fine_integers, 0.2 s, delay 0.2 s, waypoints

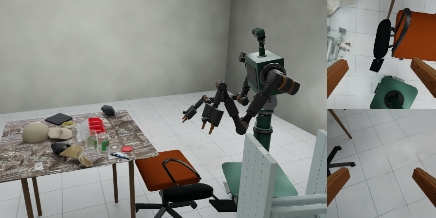R 573 -419 -183, 66 -1 -75, -5 -100 -3, 72. L 491 420 93, 31 14 -94, 42 -91 0, 72. Base. Head 0 25. Camera 754 2113 846, 0 -94 -34, -100 0 0
57286,-41931,-18309,-29324,814,-10993,7200,49112,42016,9297,-29597,-6489,-5139,7200,0,0,0,1,4347

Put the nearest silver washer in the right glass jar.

57269,-41921,-18317,-29338,805,-10978,7200,49165,41916,9366,-29582,-6392,-5186,7200,1822,-795,-285,0,4339
